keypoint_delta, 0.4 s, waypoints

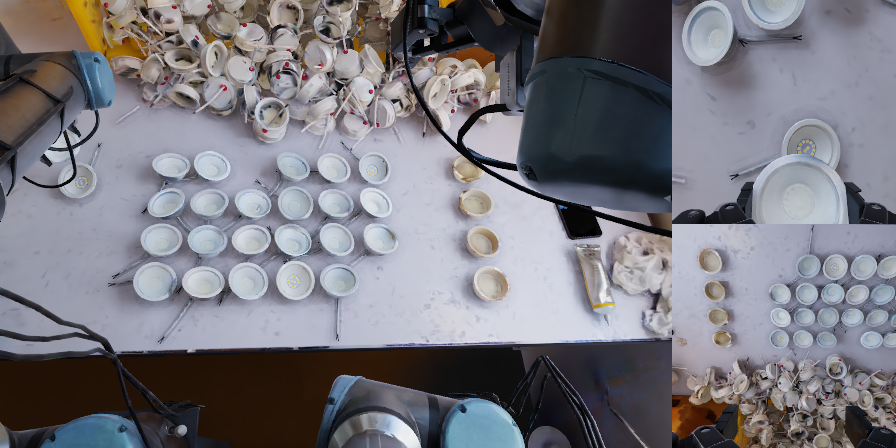R 147 334 355, -3 89 45, -100 -1 -5, 87. L -456 762 521, 0 100 0, -46 0 -89, 72. Camera 861, 8 89 45, 100 -8 0

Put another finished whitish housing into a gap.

R500500500495500500504500500 L670505509513500540488500462
